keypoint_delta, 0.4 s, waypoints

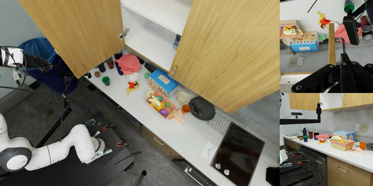R -503 614 492, 48 80 37, -63 2 78, 0. Camera 1277, 1 89 46, 100 -1 0

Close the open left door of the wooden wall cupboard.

R491482565533474499532474510
